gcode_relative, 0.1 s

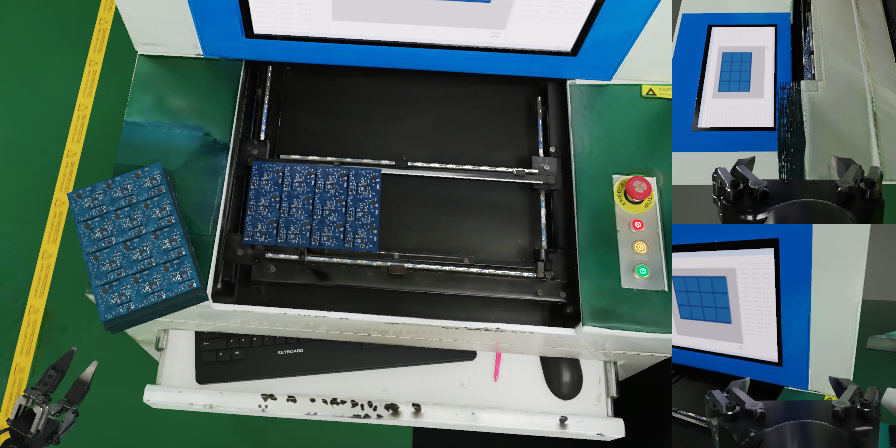R 536 -453 203, 89 36 -26, 37 -93 -1, 88. L 318 318 20, 90 -43 0, 0 0 -100, 84. Camera 142 -22 964, 38 2 -93, 6 -100 0

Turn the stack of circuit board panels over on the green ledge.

T2 G91 G1 X0.2 Y0.4 Z0.2 A0.0 B0.0 C0.0 S84.9
